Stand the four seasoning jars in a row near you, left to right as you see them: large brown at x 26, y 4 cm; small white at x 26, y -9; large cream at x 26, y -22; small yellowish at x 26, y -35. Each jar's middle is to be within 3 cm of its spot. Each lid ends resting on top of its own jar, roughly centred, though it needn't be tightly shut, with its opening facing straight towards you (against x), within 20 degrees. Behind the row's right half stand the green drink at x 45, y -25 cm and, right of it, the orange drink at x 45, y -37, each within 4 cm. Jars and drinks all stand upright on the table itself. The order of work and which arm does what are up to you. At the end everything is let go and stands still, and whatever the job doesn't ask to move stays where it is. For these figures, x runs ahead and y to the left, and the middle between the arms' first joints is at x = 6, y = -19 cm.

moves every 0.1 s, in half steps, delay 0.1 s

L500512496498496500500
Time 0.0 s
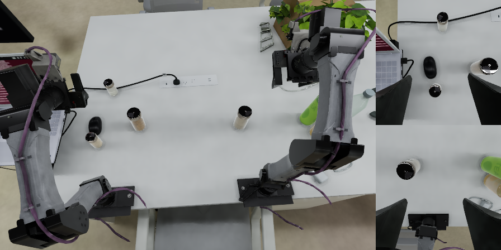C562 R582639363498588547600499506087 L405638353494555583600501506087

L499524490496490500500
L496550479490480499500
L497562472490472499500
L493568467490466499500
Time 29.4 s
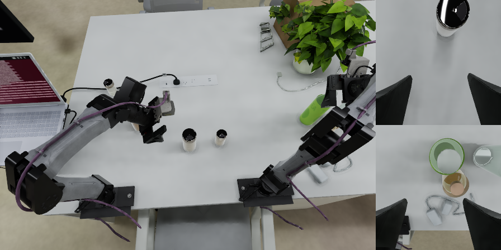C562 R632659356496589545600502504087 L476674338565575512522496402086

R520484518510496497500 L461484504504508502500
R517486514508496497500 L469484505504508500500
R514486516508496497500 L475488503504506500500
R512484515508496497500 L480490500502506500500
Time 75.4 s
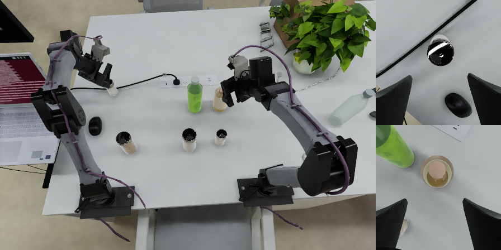C562 R543672377458565563583500556086 L401684405524589540587499450086

L491502527
L491504527
L491502523
L494502515
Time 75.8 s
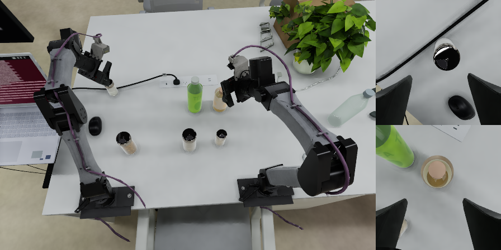C562 R543672377458565563583500556086 L401685408524589540587499450086

L495500512
L497498512
L497500512
L497500510
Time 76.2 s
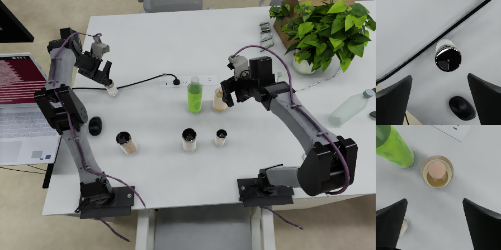C562 R543672377458565563583500556086 L400685408524589540587499450086

L497504506
L497502506
L500498504
hold
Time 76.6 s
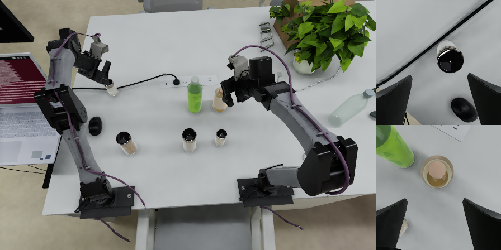C562 R543672377458565563583500556086 L400685409526588540586498449086

hold
hold
hold
L511526493
L520550486
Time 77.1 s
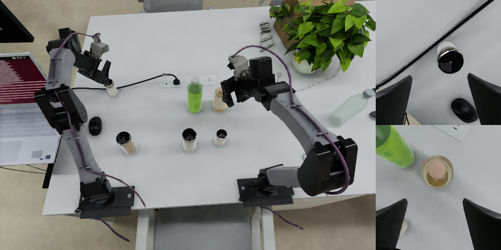C562 R543672377458565563583500556086 L400685410526587541586499448086

L530564467
L526536467
L522516480
L521498496504498504500
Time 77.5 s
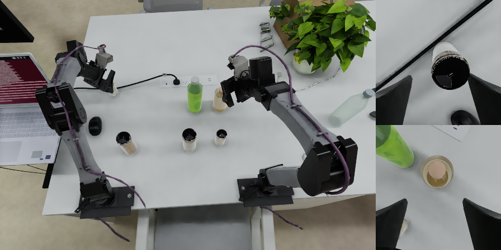C562 R543672377458565563583500556086 L401699407527588539586496449086

L518498498504496504500
L519502496
L515502494
L513502493
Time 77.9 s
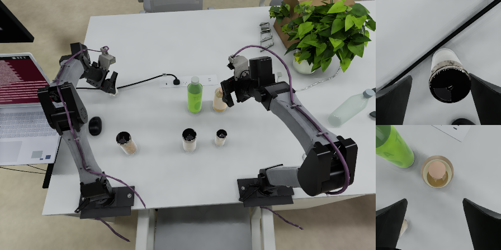C562 R543672377458565563583500556086 L403702409527587541586498449086

L513504491
L515508492
L515512492
L515512490
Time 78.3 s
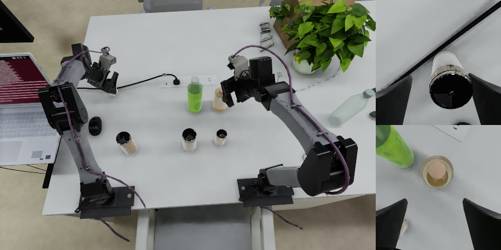C562 R543672377458565563583500556086 L403703410526587542586499449086

L513510489
L512510485
L511508487
L511508487
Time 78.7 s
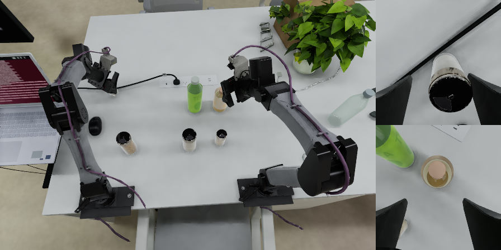C562 R543672377458565563583500556086 L403703410526587542586499449086

L511506487
L511508487
L509502489
L505496494
L500490500
